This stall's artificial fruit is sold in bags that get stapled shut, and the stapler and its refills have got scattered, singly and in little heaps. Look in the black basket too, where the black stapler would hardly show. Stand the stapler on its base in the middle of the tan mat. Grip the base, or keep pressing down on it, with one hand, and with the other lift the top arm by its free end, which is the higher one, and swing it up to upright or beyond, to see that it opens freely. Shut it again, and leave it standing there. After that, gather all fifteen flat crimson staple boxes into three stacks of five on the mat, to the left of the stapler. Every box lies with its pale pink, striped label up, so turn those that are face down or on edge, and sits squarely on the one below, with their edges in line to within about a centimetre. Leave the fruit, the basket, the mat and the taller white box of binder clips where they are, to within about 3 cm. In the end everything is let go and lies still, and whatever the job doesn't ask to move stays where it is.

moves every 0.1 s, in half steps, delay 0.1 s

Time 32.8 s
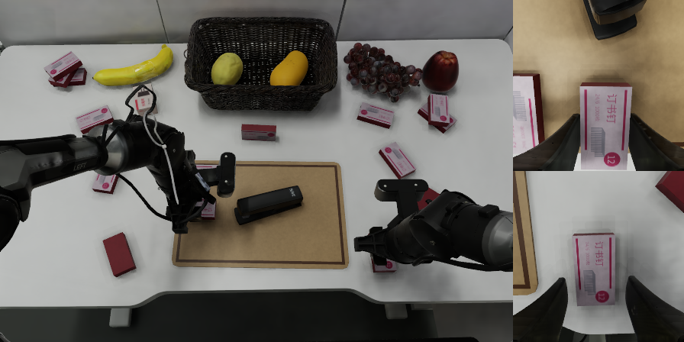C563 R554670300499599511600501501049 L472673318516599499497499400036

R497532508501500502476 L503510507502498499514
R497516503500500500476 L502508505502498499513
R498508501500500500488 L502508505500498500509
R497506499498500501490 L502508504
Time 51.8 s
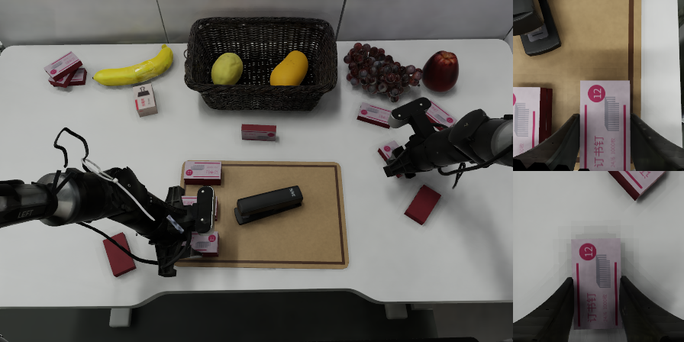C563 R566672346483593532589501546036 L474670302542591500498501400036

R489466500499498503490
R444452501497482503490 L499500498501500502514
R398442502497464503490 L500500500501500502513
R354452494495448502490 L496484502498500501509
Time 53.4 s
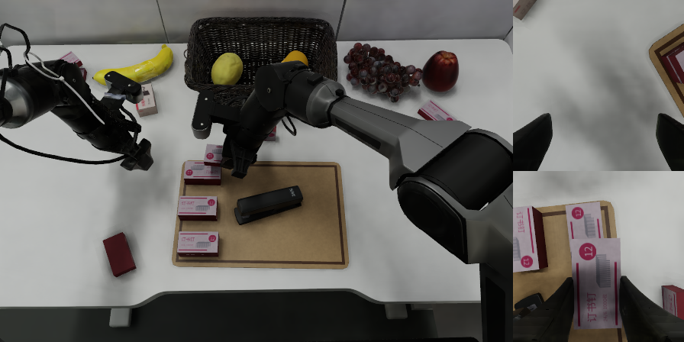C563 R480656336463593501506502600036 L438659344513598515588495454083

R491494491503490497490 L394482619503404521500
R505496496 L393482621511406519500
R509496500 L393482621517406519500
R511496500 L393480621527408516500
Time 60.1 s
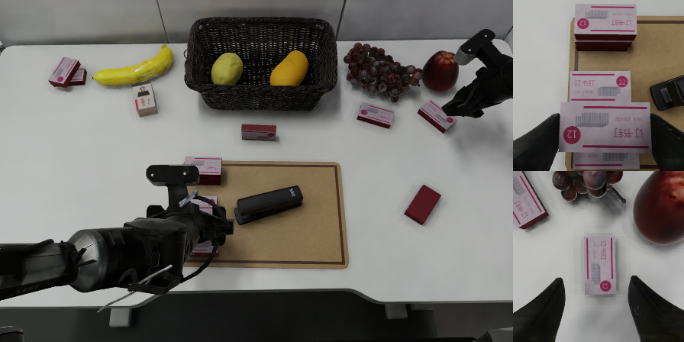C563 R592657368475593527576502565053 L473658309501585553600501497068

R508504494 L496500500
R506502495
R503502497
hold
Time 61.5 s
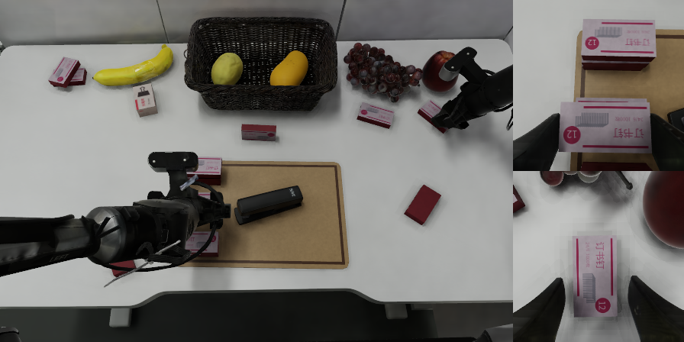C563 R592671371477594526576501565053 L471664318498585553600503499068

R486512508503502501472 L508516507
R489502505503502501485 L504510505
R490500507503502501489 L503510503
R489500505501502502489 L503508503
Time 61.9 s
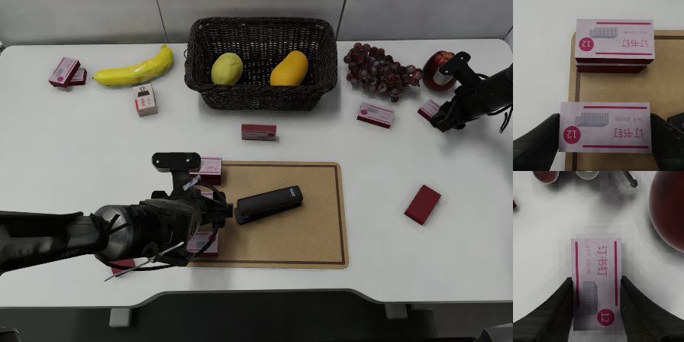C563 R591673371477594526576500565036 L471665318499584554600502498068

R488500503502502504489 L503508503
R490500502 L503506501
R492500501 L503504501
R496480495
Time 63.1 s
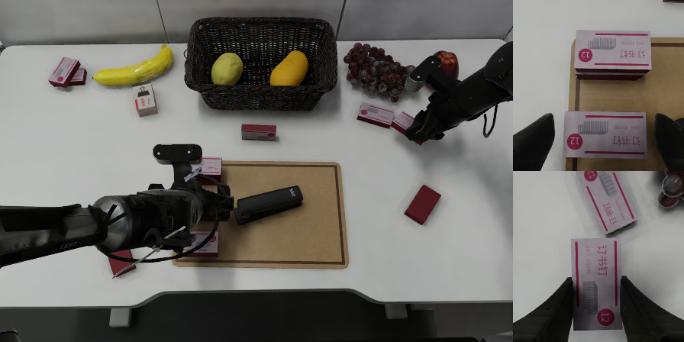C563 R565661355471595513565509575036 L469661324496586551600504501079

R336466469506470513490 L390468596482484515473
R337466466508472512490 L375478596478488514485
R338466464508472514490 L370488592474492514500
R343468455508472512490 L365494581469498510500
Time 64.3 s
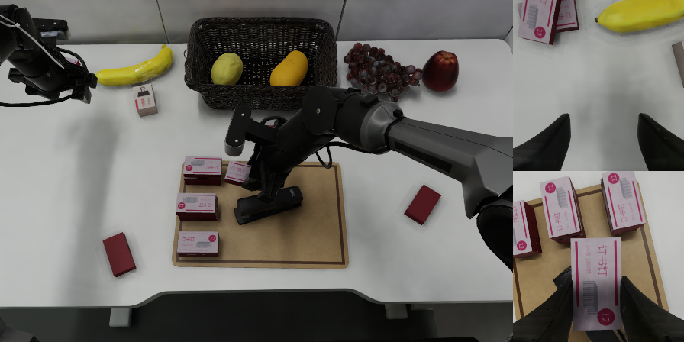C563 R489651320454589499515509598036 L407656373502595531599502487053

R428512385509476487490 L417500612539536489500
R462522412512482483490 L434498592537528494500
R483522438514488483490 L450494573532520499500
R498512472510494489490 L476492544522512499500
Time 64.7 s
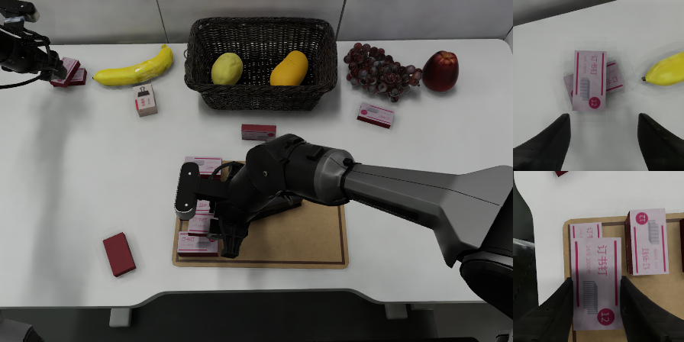C563 R479655301462592497502504600036 L393658389512588547596502472053

R503504497506498495490 L496490524513506499500
R503498507 L506490513506504499500
R502496510 L507490510
R504496509 L506490508
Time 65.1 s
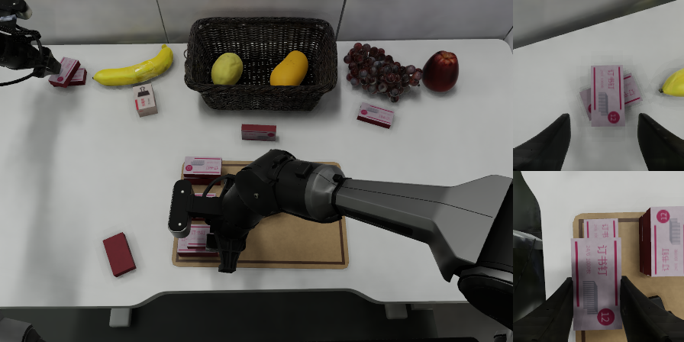C563 R479656300464593498502503600036 L391658391513586550595503470053

R501496508 L507492506
R501496508 L509494505
R503496507 L506494504
R502496505 L505496502
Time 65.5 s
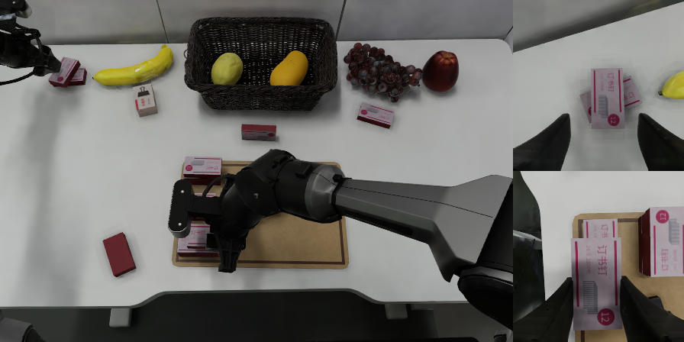C563 R479656300464593499502502600036 L392658391514585550595503470053

R502496504 L503496503
L503496501
hold
hold
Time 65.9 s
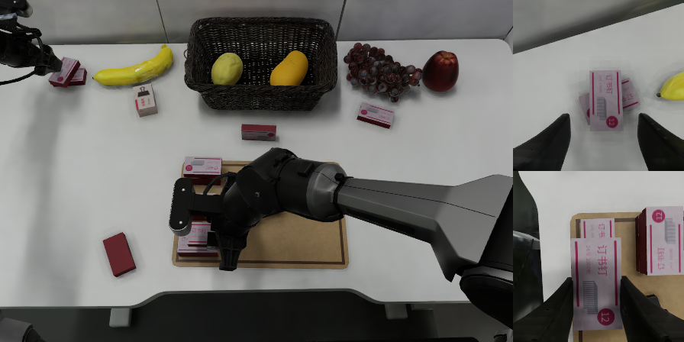C563 R479655301464593499502502600036 L392657392514585550595503469053

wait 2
R485508500 L506518508
R470518502502500499490 L513538518502498499500
R460536503 L517562527
R456550500504500498490 L518584534
R468550497 L511576528
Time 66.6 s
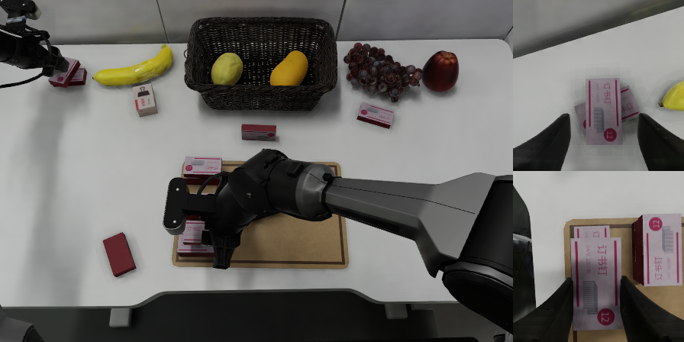C563 R476659302464593501502500600036 L394664396514584552595504469053

R479544497 L505560522
R486526498 L501532513497496499471
R489514496 L499516507499496498471
R492506493 L499508503499496498484
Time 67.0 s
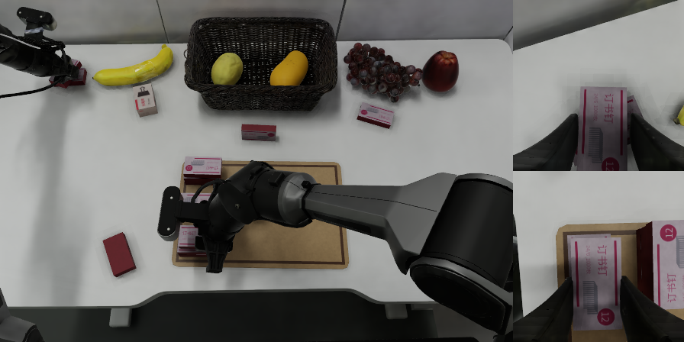C563 R474664302465594502503499600036 L396670398514585552595503469036

R492504493 L497510499498498501489
R492504493 L497510499498498501489
R494506492 L497510499498498501489
R495504494 L497508499
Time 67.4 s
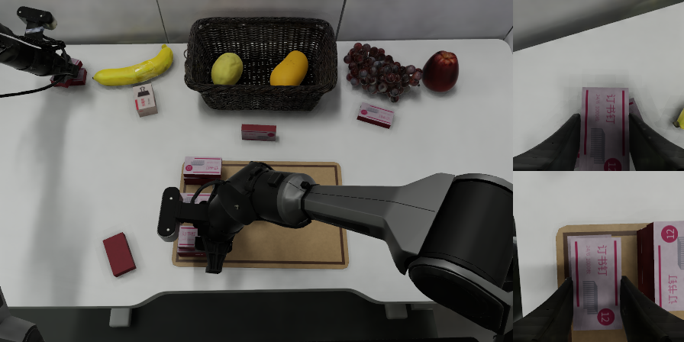C563 R474665302465594502502499600036 L396671398514585552595503470036

R494502496 L497508499
R497500497 L501488497498502501490
R497500499 L504468494
R500502500500500500514 L533434481499522507490
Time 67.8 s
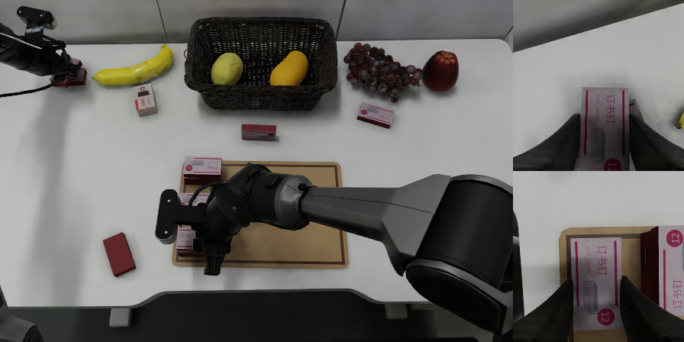C563 R473665301465594502502499600036 L395670398513585551595503470036

R500502500500500500513 L563400469501542513490
R502484499500500500509 L600390450503562516490
R503466501 L624400435503572516490
R522440525499522498500 L636436412499574512490
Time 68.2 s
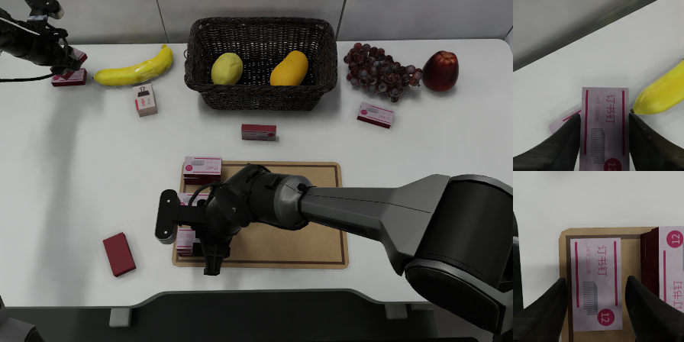C563 R473664302464593502502499600048 L407656393520586547584511446036

R542422549498542496500 L641462399494574505490
R573434583500566496536 L635484386491568500490
R595454613502582495536 L632496379489564496490
R613474629502588495522 L626500372489562494490
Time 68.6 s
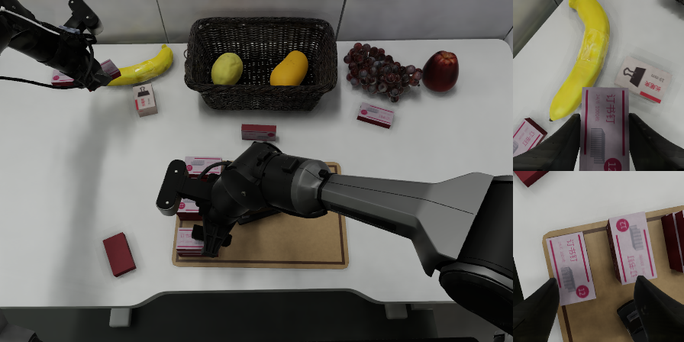C563 R479653313466593513531498595080 L429653376533588533557509418036

R623488631502588495500 L624502371490560492490
R633496624503586497500 L620500368491560491490
R639500617504586498500 L621500364493562490490
R644502610504584500500 L611496368497560488490
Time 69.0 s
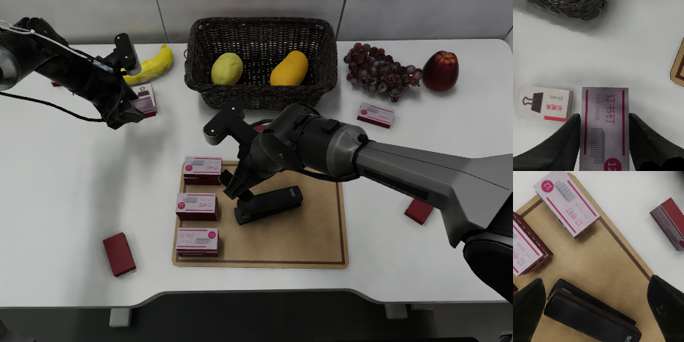C563 R499652335478593528572496569084 L448655356544588516528503404036

R647502607507584501500 L605492373499560487490
R650504599508584503500 L582490401501548488490
R654506593510584502500 L565488425502538490490
R658514582511584504500 L538488454501522493490
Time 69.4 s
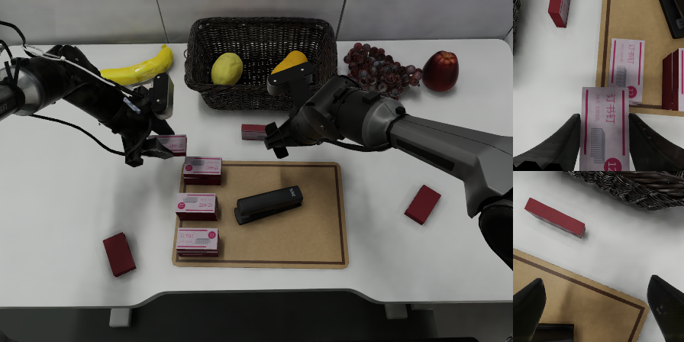C563 R522652352493592539596496528084 L463656340551586502499503400036

R662520576511582504500 L519488474499510494490
R657526565510580507500 L509488485498504496490
R652530554510576507500 L505488487
R620526538510560507500 L506488489
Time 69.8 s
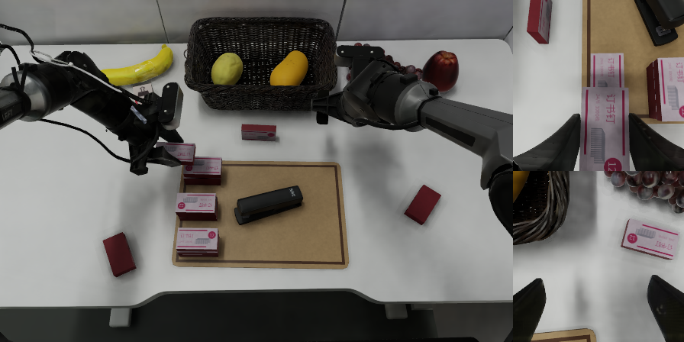C563 R547655363509590544598499482084 L464655338551586501496504400036

R593520526509546505500 L506488489
R554510513505526502500 L506492489
R530508504502512499500 L502496490
R517506499 L502498495
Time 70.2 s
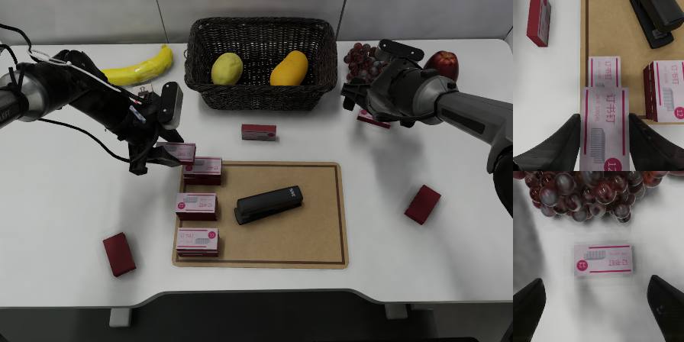C563 R558657367515588545593504463084 L465654337552585500495503400036

R513504499
R514504498
R514504498
R512504497
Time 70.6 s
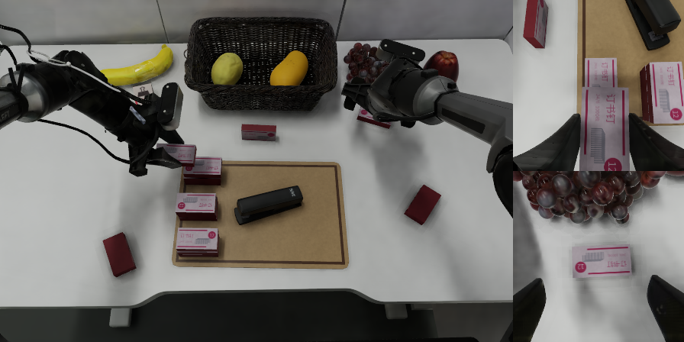C563 R558657367515588545593503463084 L465654336553585500495503400036

R507502497
R504502498
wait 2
R505520506 L519504502502498499490
R507542516499498498500 L538508502503496501490
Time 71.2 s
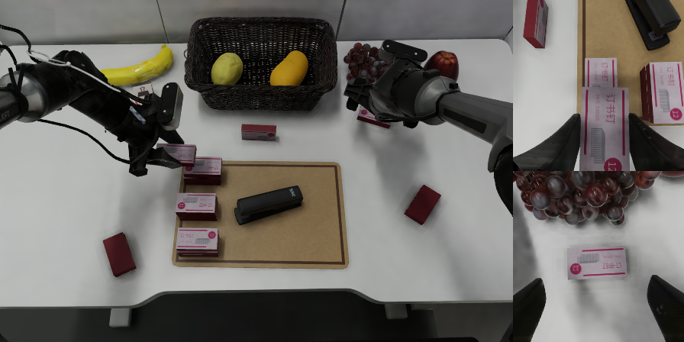C563 R559658367516588545593502462084 L466654336553585499495503400036

R510564526 L554526504505494502490
R509572535500496500500 L560544506505492502490
R505556535 L540552506503492501490
R502538534505498502500 L519554507
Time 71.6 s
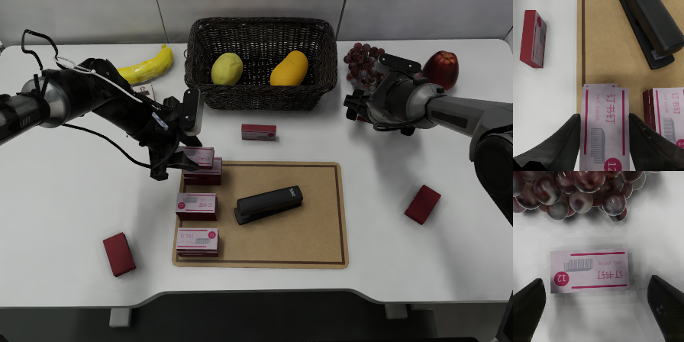C563 R562671370517589542593500464084 L475657336553585503495506400036

R498514525505498502473 L503538507
R495500518505498502473 L500524504
R496496511503500503485 L499516503
R497496508503500501489 L498514501
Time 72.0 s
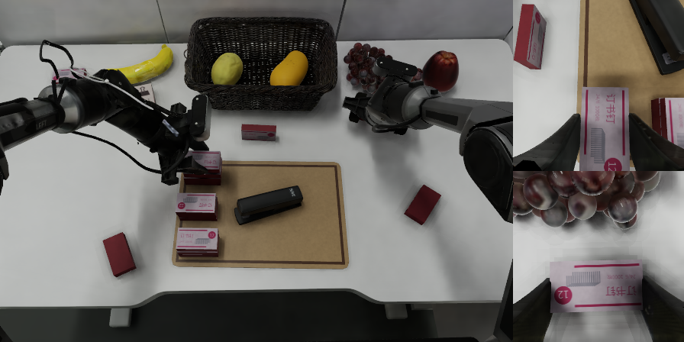C563 R562673372516588544593501464068 L475660337553585504498506400036

R497496508503500501489 L498514501
R499496507503500501489 L498512501
R499498507 L500508500
R498498505
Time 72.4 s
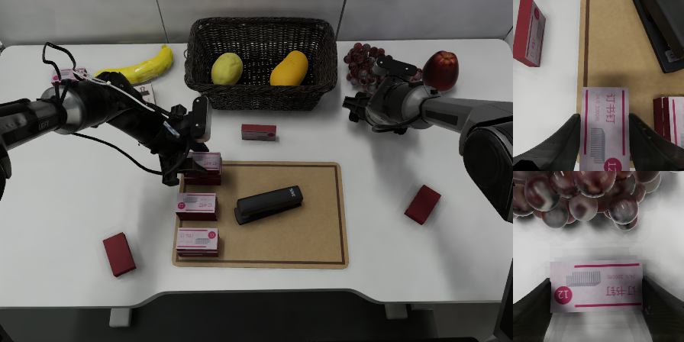C563 R562673372516588544593501464068 L475662337552585504498506400036

R495478498
R491460491500498500490
R472426471495492489490 L500500500500502500514
R454398451487486477490 L500500500500502500513
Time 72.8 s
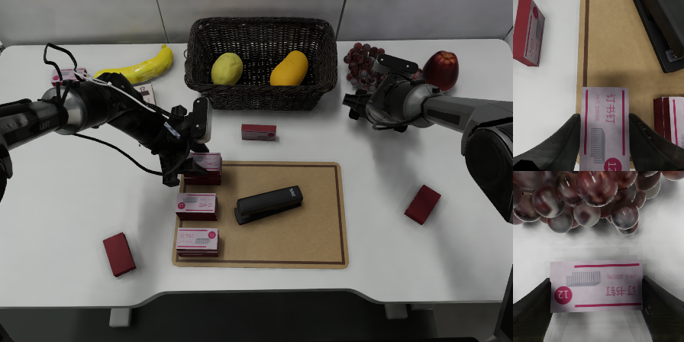C563 R561669372516588545594501465068 L475662337552585504498506400039

R410414433481472463490 L498482501500500500509
R375438427477460453490 L496464502
R347464424480456461490 L465452534500486509500
R339478426485456472490 L434444567499472518500
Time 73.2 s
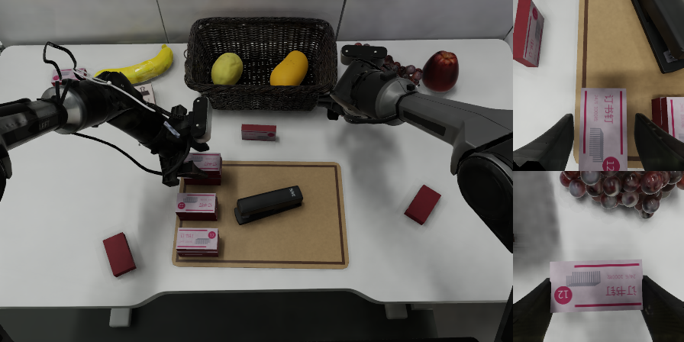C563 R542657363525587541597479484068 L475660337551586503499505400048

R337484427490464487490 L396456600497450521529
R337484427495472498490 L373470613495436522529
R338474424500482509490 L359486610492424517516
R338468420500490515490 L354494604491418513500
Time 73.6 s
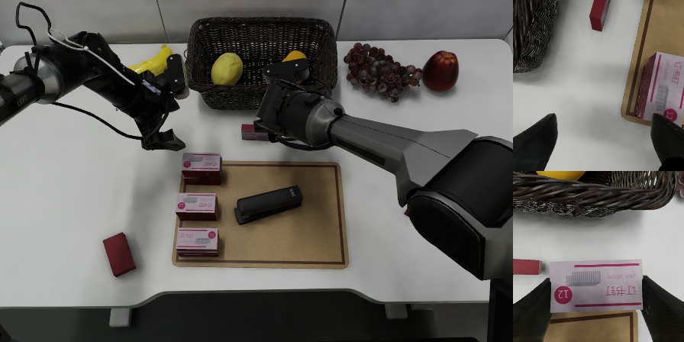C563 R513654353519587545597476504068 L458654355539591517529505404076

R342460414504500523490 L350494595490414507500
R348456407503508527490 L347494589491412504500
R360458399502514530490 L345496584494410501500
R370462397501516530490 L343498580496408500500
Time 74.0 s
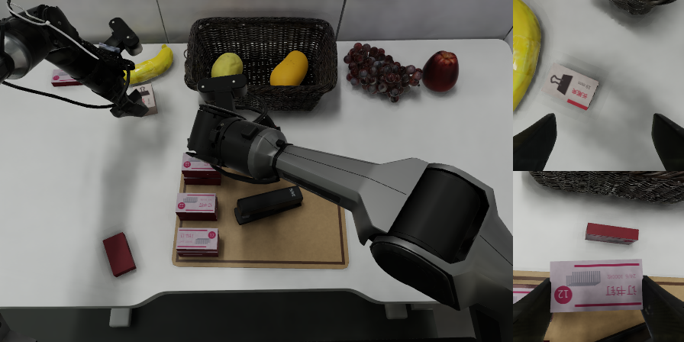C563 R486647340506587548600491504068 L434654370526593528570502429076

R407490417497514523490 L344502577497408499500
R442514441496510515490 L343506576499408498500
R478520466496506506490 L351514574504414498500
R495514485 L358520573506418499500
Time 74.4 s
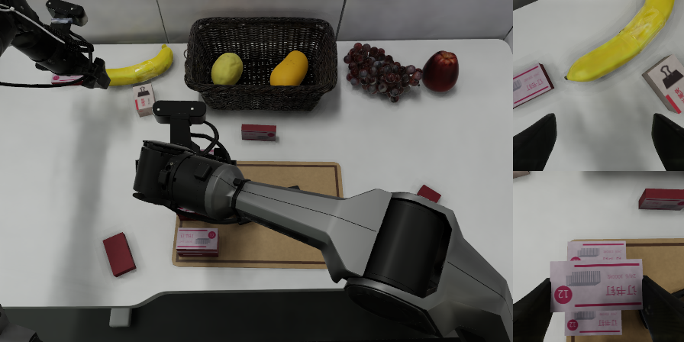C563 R474647330499588548600502498068 L411656383510593537596500472076

R500504489 L389520559507436501500
R500502491 L415516545506450504500
R501502493 L449506523503472503500
R501502493 L472496511502486504500
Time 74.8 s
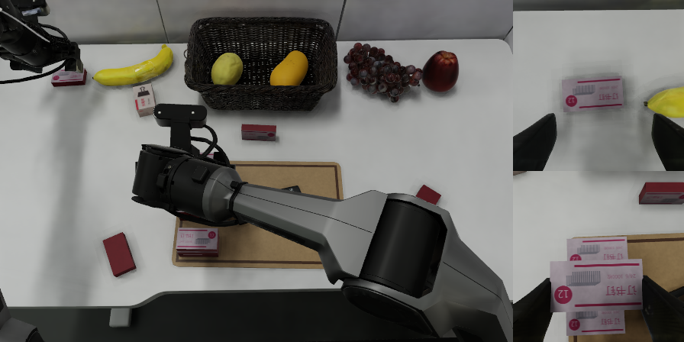C563 R474647330499588548600502497068 L397661391498592540600501502076

R501502493 L484490503502494504500
R501502493 L486488502
R499500494 L486488502
R500500496 L486488502
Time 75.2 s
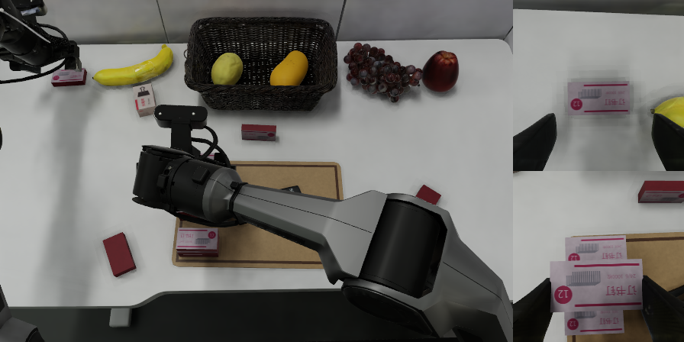C563 R474648329500588548600502497068 L396661392498592540600501504076

L490490502
L494492501
L496494500
L497496499
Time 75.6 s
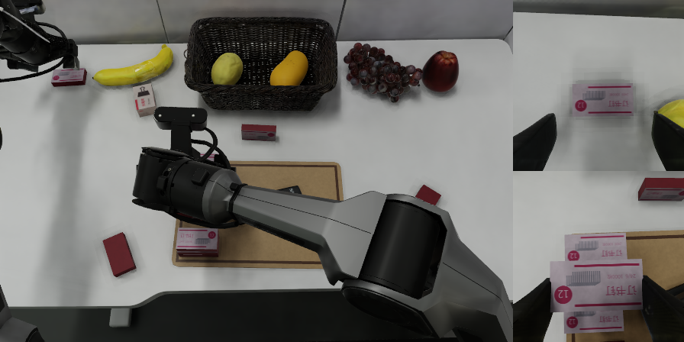C563 R474648329500588547600502497068 L396661392496591541600502504076

L498496501
L498496501
L498496501
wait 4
R500508520501500497490 L501518508
R502516539 L503538516
R501534550504502498490 L503566525
R503550556505502498490 L504588529
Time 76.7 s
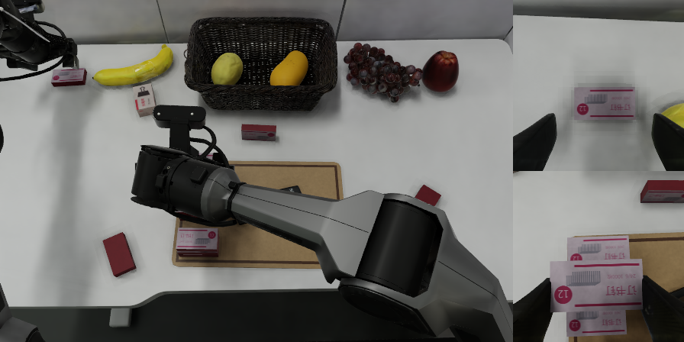C563 R473650331500588547600502496068 L395663394496591541600502505076

R501552541 L503582525
R500544529 L505564522
R499524518 L507536516503502501480
R502514514 L508518512504502500480
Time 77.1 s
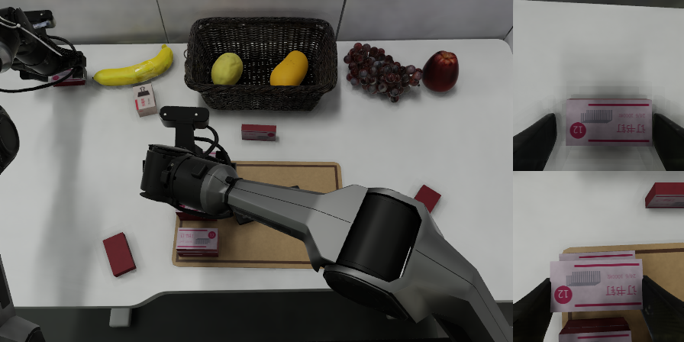C563 R473656335500587549600502496068 L394674396496592540600502505068

R504510514 L509510509504502500489
R506508513 L507512506502502499489
R506508513 L508512503500502500489
R505508511 L508512503
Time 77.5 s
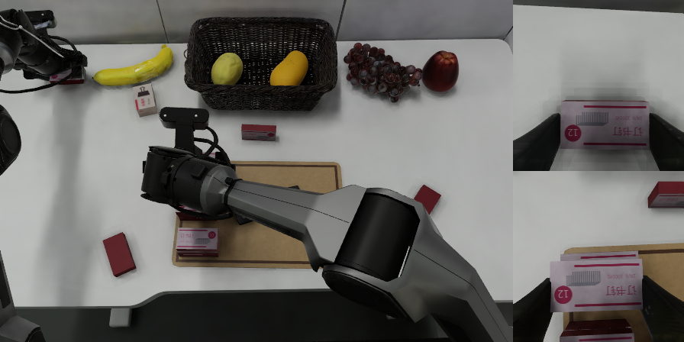C563 R473657336500587549600502496068 L394674397495591541600503505068

R504506509 L508512503
R502504505 L508490499
L508468494
R499500503500500500514 L510424474496494502490
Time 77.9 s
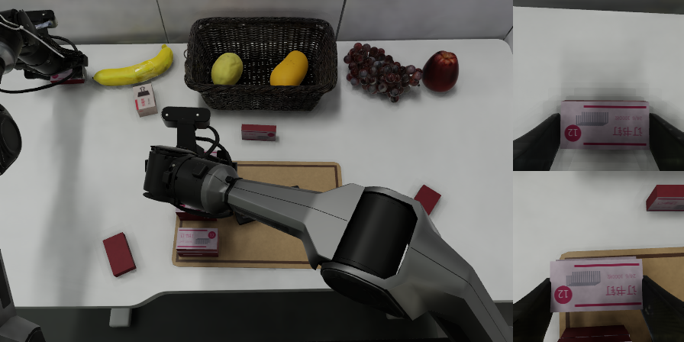C563 R474657337501587549600501496068 L395674397496591541600503505068

R500500500499500498513 L512378453495490504490
R499482498499498498509 L519348430497482508490
R501464497 L526342416499478512490
R516444477497476488500 L549364405504478514490
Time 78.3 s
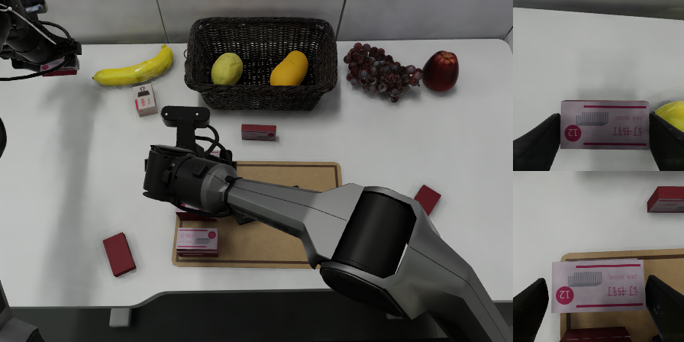C563 R473657337500587550600501497080 L398654388490591539599506512068

R533428456494456481500 L570388402509478516490
R571448453492434462473 L605428417517486514490
R598478460491422447473 L630454439526492514490
R616508469490414439486 L649482450529502506490
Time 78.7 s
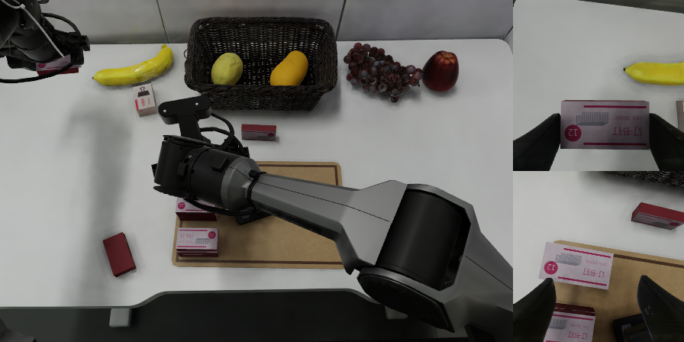C563 R482647332501588547595484527054 L414640374478587543597514520068

R625520481489414437500 L657498455528510498490
R629522483489414437500 L655508445523514492490
R629522485487416438500 L650512434517516488490
R629522483485416439500 L640514417509514485490
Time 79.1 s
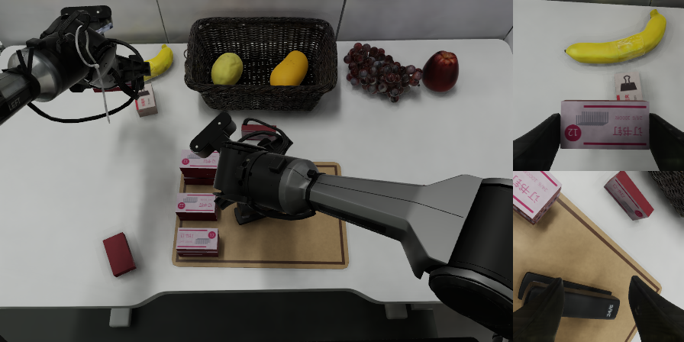C563 R503652328512590543562460568054 L441643365484582555599511513068

R630522482483416439500 L632518403504514485490
R632520477482416440500 L617520385498514486490
R633518475478416442500 L605522373494512487490
R634516472477416445500 L583524359489510490490
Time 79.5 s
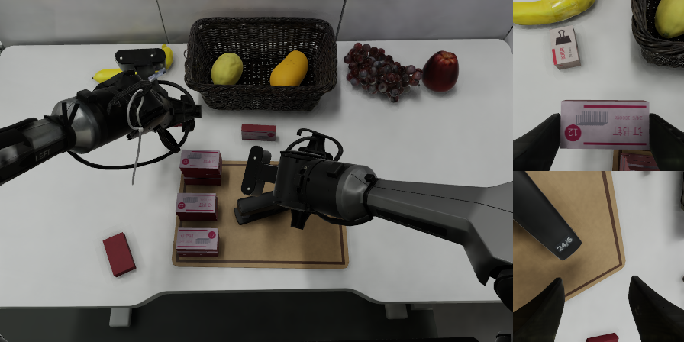C563 R526656324523589540510457590054 L462648346495584554600504503068

R634514470475416445500 L567526349485508491490
R634512466474416448500 L541526348483506497490
R632510462472416449500 L521526348480502500490
R625508461474420452500 L501520377482498504490
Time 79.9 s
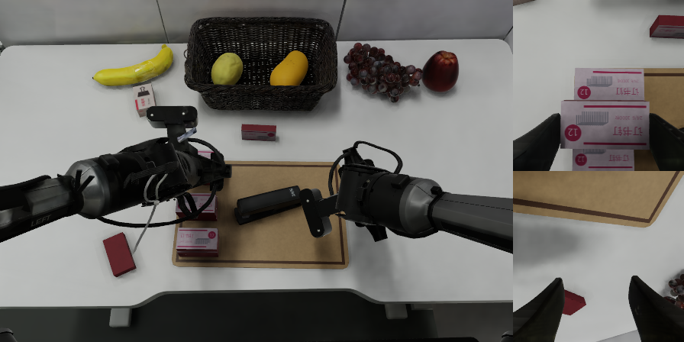C563 R549658318530587539458475587054 L473653321502588548600500495068

R618504460476422456500 L489514404485496505490
R591502468481438467500 L485504448491494504490
R567500474486450474500 L487500475495494502490
R535500486492470486500 L487498491498494501490
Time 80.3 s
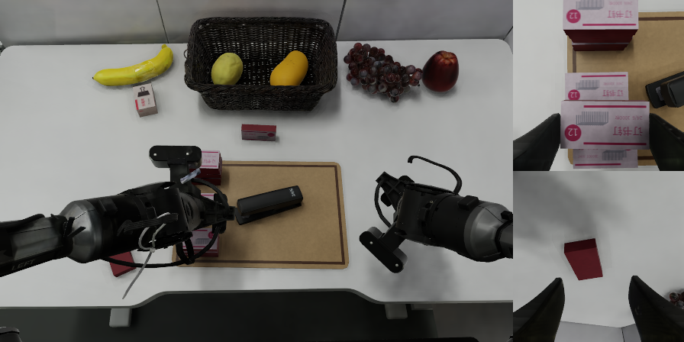C563 R566659312533585541426496568054 L473655310501591542600501495068

R516500491495486494500 L489498494
R505500496497494499500 L489496494
R502502495 L489496496
R502502495 L489498496
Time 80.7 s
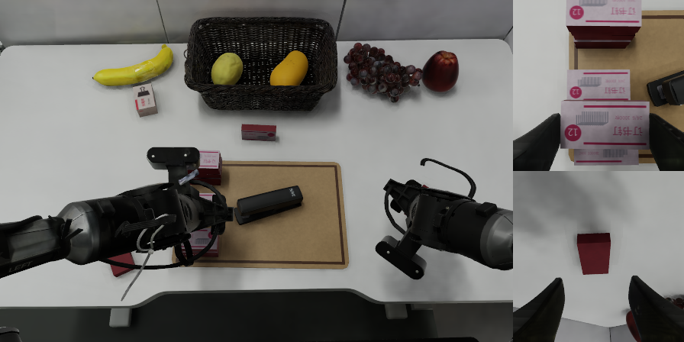C563 R568659311532585542422498563054 L473654310501591542600501496068

R501502493 L492500497
R502502495 L495500498
R500502496
hold
